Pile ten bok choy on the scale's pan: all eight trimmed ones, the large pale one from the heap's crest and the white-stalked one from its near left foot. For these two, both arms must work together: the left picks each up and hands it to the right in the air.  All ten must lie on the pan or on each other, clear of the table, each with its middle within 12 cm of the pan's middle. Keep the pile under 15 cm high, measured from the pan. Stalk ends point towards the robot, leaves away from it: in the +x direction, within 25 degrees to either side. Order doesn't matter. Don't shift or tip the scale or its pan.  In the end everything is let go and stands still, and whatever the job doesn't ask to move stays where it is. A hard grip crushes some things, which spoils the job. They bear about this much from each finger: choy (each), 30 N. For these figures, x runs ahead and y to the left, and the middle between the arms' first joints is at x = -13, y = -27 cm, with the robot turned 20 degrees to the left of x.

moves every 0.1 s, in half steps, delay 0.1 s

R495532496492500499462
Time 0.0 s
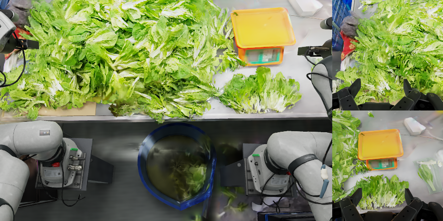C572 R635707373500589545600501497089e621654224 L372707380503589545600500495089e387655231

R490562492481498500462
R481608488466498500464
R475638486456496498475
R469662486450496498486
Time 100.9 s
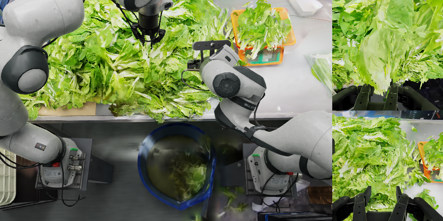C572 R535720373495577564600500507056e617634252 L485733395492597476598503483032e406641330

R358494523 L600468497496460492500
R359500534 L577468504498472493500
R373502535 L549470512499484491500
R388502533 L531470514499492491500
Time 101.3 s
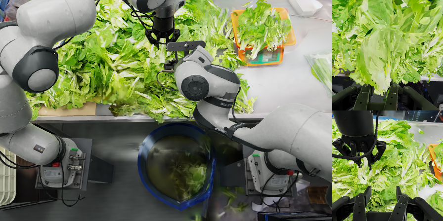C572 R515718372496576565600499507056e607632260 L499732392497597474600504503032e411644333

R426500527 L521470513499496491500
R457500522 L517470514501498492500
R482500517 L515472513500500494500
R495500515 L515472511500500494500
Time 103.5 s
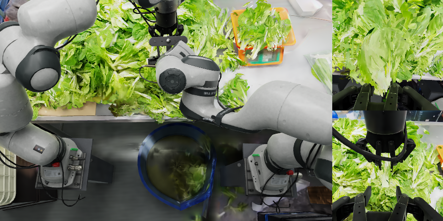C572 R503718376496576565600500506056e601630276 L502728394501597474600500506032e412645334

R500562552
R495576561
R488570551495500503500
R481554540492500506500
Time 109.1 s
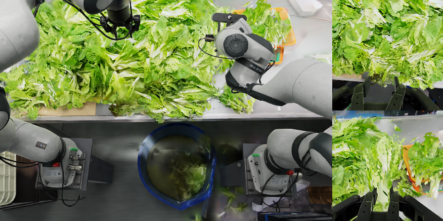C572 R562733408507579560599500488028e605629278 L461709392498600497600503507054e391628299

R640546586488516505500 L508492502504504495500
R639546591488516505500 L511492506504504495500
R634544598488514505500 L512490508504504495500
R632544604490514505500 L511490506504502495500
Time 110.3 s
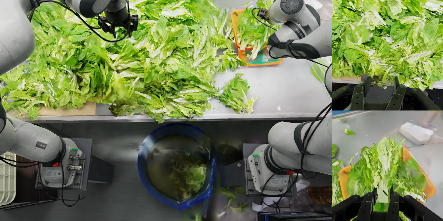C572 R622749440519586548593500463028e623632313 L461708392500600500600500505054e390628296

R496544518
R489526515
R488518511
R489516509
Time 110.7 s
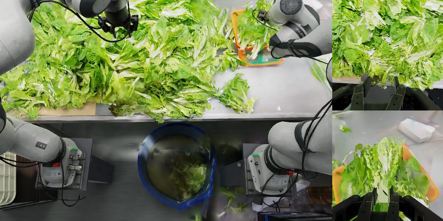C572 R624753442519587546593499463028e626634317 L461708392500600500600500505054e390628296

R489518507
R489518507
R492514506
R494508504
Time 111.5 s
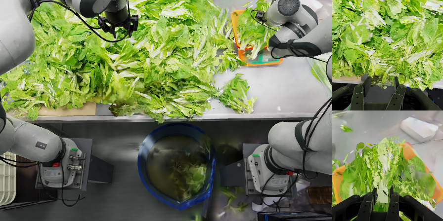C572 R622756443518587547593501463028e627635320 L461708392500600500600500505054e390628296

R501498496
R501498496
R501498496
R501498496
R501498496
R501498496
R501498496
R501498496
R501498496
R501498496
R501498496
R501498496
hold
R499500496
R499500496
hold
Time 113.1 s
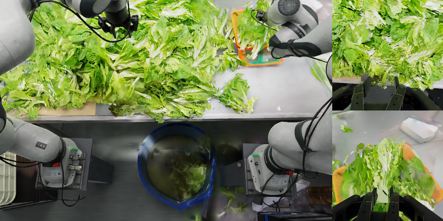C572 R623755443518586547593500463028e627635319 L461708392500600500600500505054e390628296

hold
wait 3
R499514502
R501528504
R500534506
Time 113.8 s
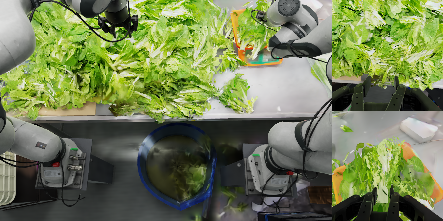C572 R623756443519586547593500463028e627635319 L461708392500600500600500505054e390628296

R498538508
R495532509
R494524513
R496518513499500502513
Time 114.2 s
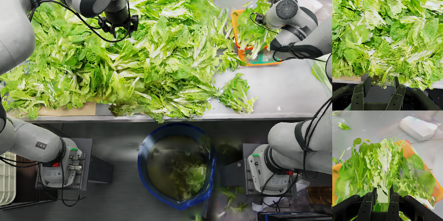C572 R623758442519586547593499463028e627636321 L461708392500600500600500506054e390628296

R496514513499500502513
R496514513499500502511
R498514514
R497490510
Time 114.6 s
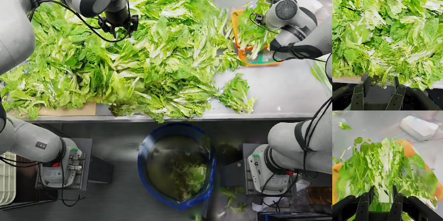C572 R623759442519586547593499463041e627636321 L461708392500600500600500506054e390628296

R496464505
R488440479496496501500
R479420455490488499500
R469424408481476494500
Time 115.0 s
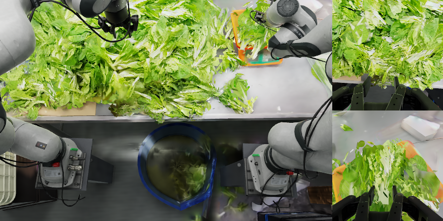C572 R621756444516587547593502463041e626635319 L461708392500600500600500506054e390628296

R464438364474468489500
R457470322464456486500
R454496300461450485500
R452524291457444484500
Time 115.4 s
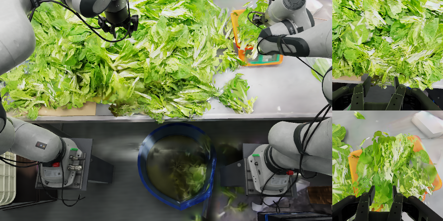C572 R612749427509593536598497482041e618630305 L461708392500600500600500506054e390628296

R450542292454440485500
R450558299454436487500
R452568306453436489500
R452574312452434491500
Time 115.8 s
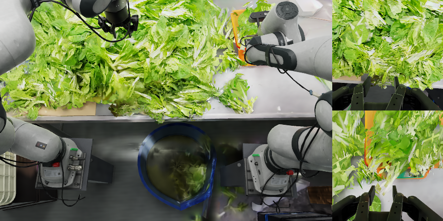C572 R602757400507598516599491514041e611628293 L461708392500600500600500506054e390628296

R450576316452434493500
R451578322454438493500
R452578331455442496500
R456584351463452496500
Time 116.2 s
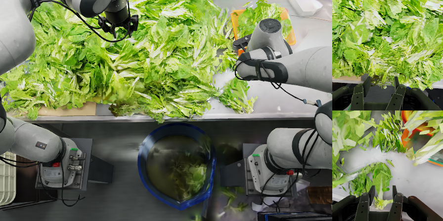C572 R595768378509600498590492542041e610628290 L461708392500600500600500506054e390628296

R458590371469460498500
R469588402477474501500
R477584429487482502500
R488558460493490502500
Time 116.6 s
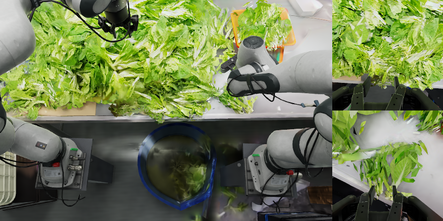C572 R589780360513598485581498558041e610628295 L461708392500600500600500506054e390628296

R493536477
R497514489
R499504496
hold
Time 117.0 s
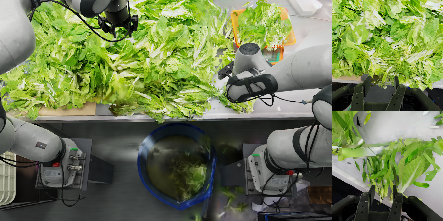C572 R588786356512598483580501561041e610629301 L461708392500600500600500506054e390628296

hold
hold
hold
R504498499
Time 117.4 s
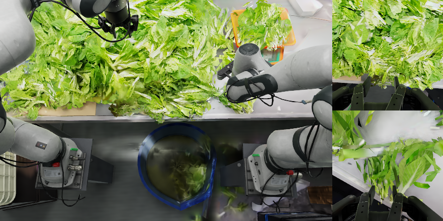C572 R587786357512598483579500561041e610629301 L461708392500600500600500506054e390628296

R504498499
R504498499
R501516498
R496532499500502500500
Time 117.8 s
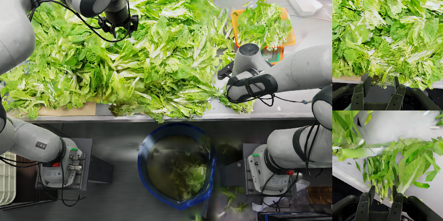C572 R588787357513598483579500561041e610629302 L461708392500600500600500506054e390628296

R494554498
R489572494
R489574496495504503500
R489568496494504504500
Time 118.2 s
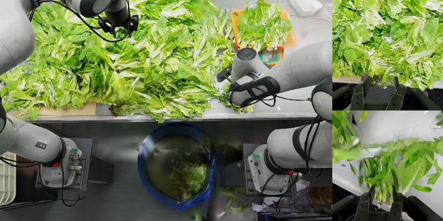C572 R588792356515598486579497561041e611631307 L461708392500600500600500506054e390628296

R489548501494504504500
R490530505494504504500
R491516508
R494508511
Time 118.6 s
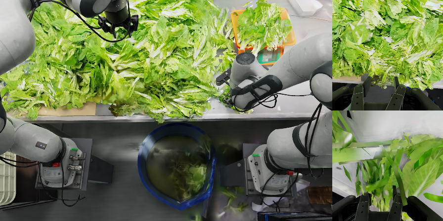C572 R588798355513598484580499560041e613633316 L461708392500600500600500506054e390628296

R497506510497502501481
R499506508498502499481
R501506504498500499483
R499506502498500499494
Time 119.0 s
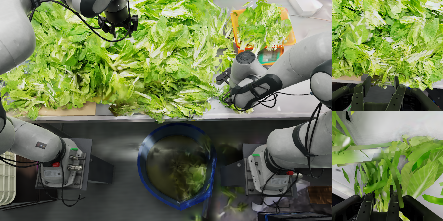C572 R588798356512598484580499560025e614634316 L461708392500600500600500505054e390628296

R498506499
R498504499
R498504499
hold
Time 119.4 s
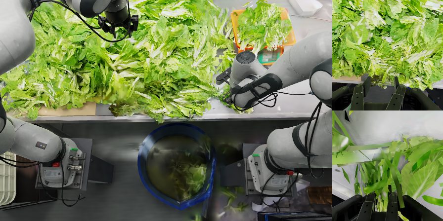C572 R588798356512598484580499559022e614634317 L461708392500600500600500505054e390628296

hold
hold
hold
R497480501
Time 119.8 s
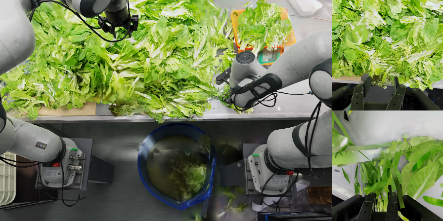C572 R588799356513598484580499560022e614634317 L461708392500600500600500505054e390628296

R497458501
R501420511497502501500
R506384519498504499500
R521348538499508497500
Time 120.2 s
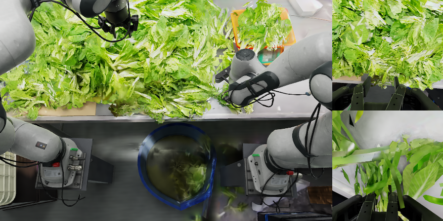C572 R586795357511598481582502557022e613633313 L461708392500600500600500505054e390628296

R531324552501512496500
R535312562501516496500
R533308566501518498500
R532312569498522499500
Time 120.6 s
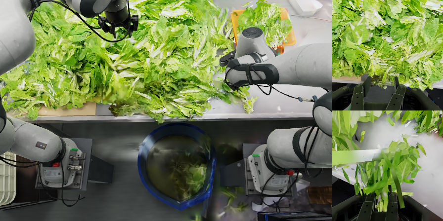C572 R588773366511597480586501551022e610628296 L461708392500600500600500505054e390628296

R529320573496524501500
R529350587492530504500
R525376603490536505500
R528420627488546505500
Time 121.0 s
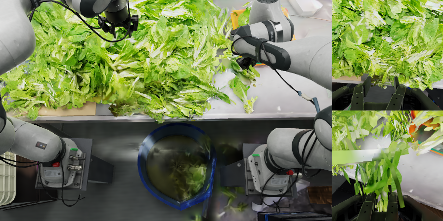C572 R592747378510597479592499539022e610628289 L461708392500600500600500505054e390628296

R531456651484554503500
R532488672482558503500
R532504685480562504500
R530510693479562506500
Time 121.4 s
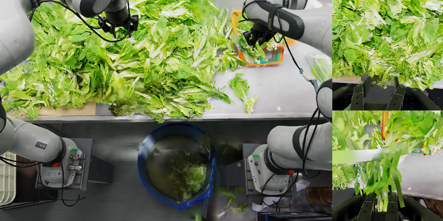C572 R598738399504597475599499514022e616631306 L461708392500600500600500505054e390628296

R529508696479562506500
R526508691481560506500
R524508684484556505500e527648683
R516520657486546504500e509646654
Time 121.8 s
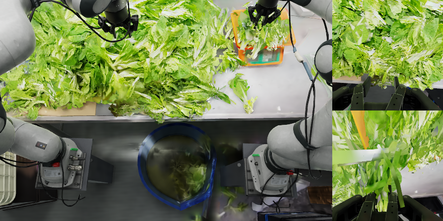C572 R604740426495595468598500482022e624644333 L461708392500600500600500505054e390628296

R509530633488534505500
R494536595492522506500
R491538566496512507500
R492522537498506508500
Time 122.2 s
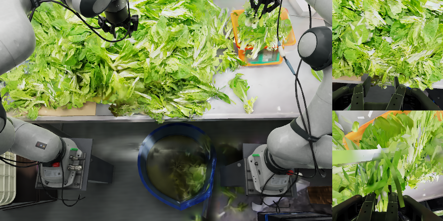C572 R607747444489593465594498465022e625661351 L461708392500600500600500505054e390628296

R496500520498502506500
R498484508
R499474502
R498476499
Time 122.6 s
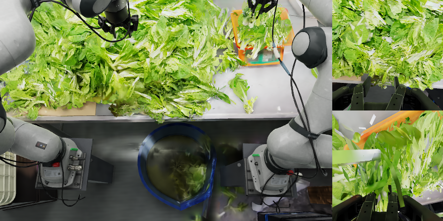C572 R606752448488593465593498463022e625667355 L461708392500600500600500505054e390628296

R499478497
R499484497
R499490497
R497496497
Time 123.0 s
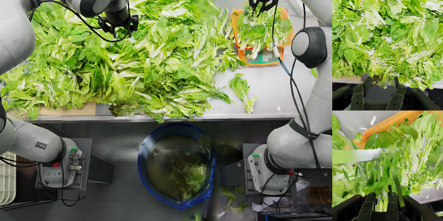C572 R607749448488593465593498463022e625667355 L461708392500600500600500505054e390628296

R497500497
hold
hold
hold
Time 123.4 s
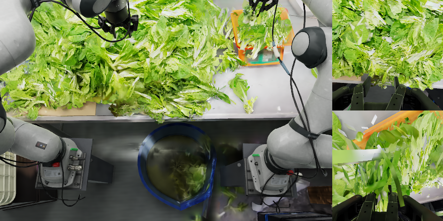C572 R606749448487593465593499463022e625667355 L461708392500600500600500505054e390628296

hold
hold
hold
hold
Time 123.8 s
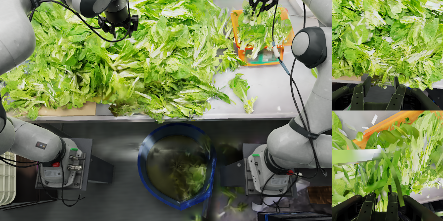C572 R606749448487593465593500463022e625668355 L461708392500600500600500505054e390628296

hold
R500514500
R499528502
R499532504
R498534506
R499526508
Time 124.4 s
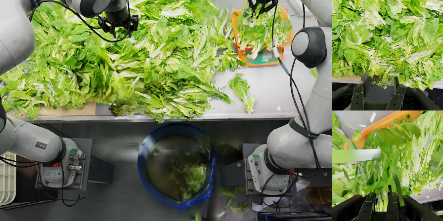C572 R606751447486592463593499464022e625668356 L461708392500600500600500505054e390628296

R499516510
R501508511504502499513
R501504511504502499513
R501504511504502499511
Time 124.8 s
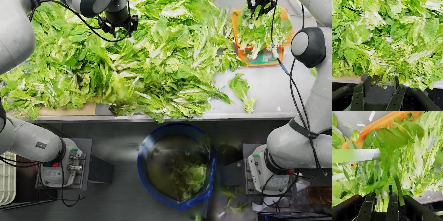C572 R606753447486592463593499464029e625669356 L461708392500600500600500505054e390628296

R499504510
R501482511
R501460509
R501438496503496499500
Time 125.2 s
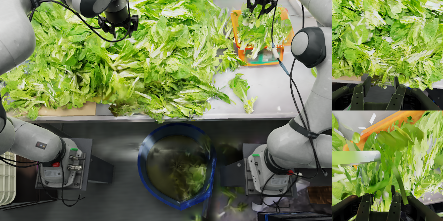C572 R606753448486592464593500463035e625669356 L461708392500600500600500505054e390628296

R500418479503494499500
R497420438503486499500
R494428403503478499500
R490452356503470499500
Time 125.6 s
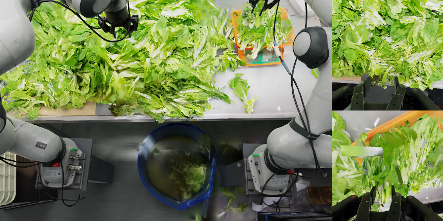C572 R607745447487593466594501466035e625664352 L461708392500600500600500505054e390628296

R489474326507466498500
R492502306509462499508
R493530283506460496508
R496580261500458494507
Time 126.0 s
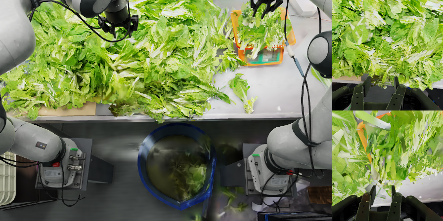C572 R604736434490596473598505482040e624647337 L461708392500600500600500505054e390628296

R495622250496456492500
R497648251496454492500
R499652262500454494500
R502636286506454494500
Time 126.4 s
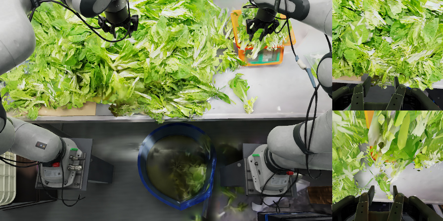C572 R601749407497596473600504503043e620634318 L461708392500600500600500505054e390628296

R501608315514456496500
R499590340518458497500
R496582356518460497500
R495580379516466497500
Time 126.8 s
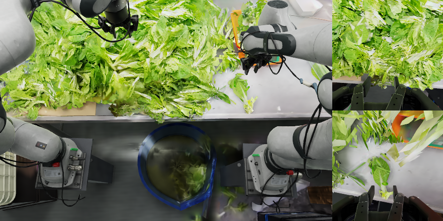C572 R601770380503597475597503524043e616630306 L461708392500600500600500505054e390628296

R493580397514472496500
R492570426509480497500
R493560449507486498500
R492536479505488497500
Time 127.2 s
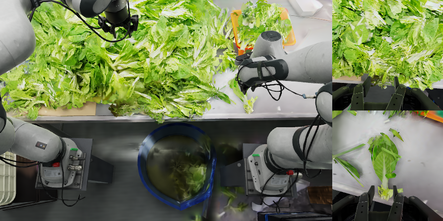C572 R601783363506598480594501534043e613629301 L461708392500600500600500505054e390628296

R490518499504492499500
R486504510504494499500
R487498515504494499500
R487496513503494499500
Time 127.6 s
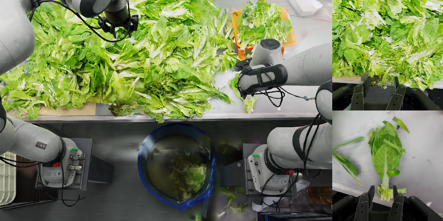C572 R601787360506598481593501535043e614629302 L461708392500600500600500505054e390628296

R487496513503494499500
R490496511503494499500
R491496510
R493498508
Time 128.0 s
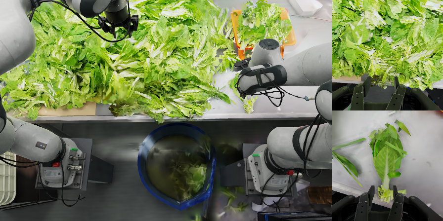C572 R601787361507598482593501538043e613629302 L461708392500600500600500505054e390628296

R496498507
R497500503
hold
hold
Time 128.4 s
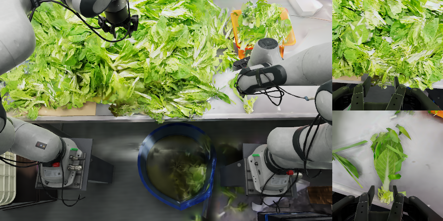C572 R600786362507598483592500539043e613629302 L461708392500600500600500505054e390628296

hold
hold
hold
hold
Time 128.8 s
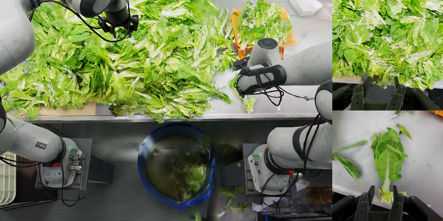C572 R600787362507598483592500538043e613629302 L461708392500600500600500505054e390628296

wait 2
R504516501
R503534503
R503556505
R502572507
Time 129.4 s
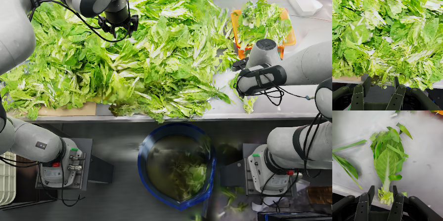C572 R600788362508598483592499539043e614630305 L461708392500600500600500505054e390628296

R502570507
R502564507499504504500
R500542506
R500524506
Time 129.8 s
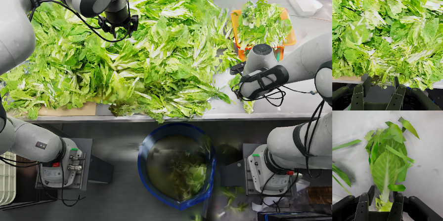C572 R600797362509598482592499539043e617633315 L461708392500600500600500505054e390628296

R500510506
R501502504
R503498503502502501478
R504498499502500501478
